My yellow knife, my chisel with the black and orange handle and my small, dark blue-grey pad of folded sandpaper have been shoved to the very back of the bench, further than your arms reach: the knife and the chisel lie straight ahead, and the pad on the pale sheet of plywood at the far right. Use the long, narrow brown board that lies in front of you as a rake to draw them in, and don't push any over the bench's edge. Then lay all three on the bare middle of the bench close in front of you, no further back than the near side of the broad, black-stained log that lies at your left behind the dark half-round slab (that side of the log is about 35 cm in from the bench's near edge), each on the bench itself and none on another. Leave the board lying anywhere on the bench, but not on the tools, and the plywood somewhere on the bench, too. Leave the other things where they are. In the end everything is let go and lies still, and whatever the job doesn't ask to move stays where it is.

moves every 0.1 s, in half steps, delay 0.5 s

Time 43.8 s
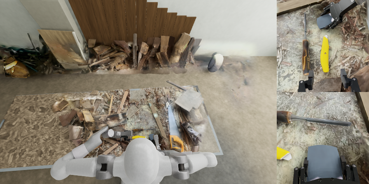C562 R537831290480567571596500527064e621747243 L483790288564577504507500400053e381723237

R499488496
R501474496
R503448497
R503426497
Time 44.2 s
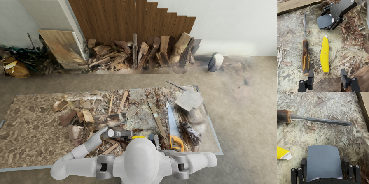C562 R537831289480567571596500527070e621747243 L483790288564577504507500400053e381723237

R504436501
R505456503e514480480
R503478503e506490482
R503494497
hold
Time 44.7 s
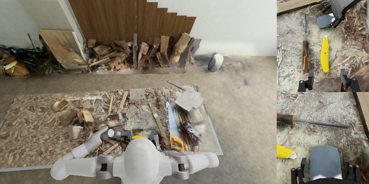C562 R537823288480568571596500527070e623744242 L483790288564577504507500400053e381723237

R503498503
R503498503
R503498503
hold
